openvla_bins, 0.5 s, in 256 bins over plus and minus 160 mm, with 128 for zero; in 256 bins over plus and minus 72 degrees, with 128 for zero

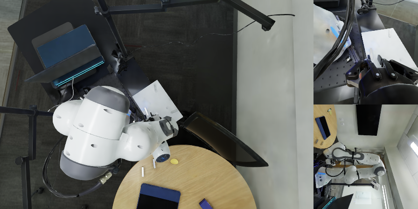R -52 70 1021, -24 -51 82, 92 -38 3, 33. Camera 1067, -1 -12 -99

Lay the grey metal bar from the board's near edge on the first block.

128 129 128 128 128 128 96
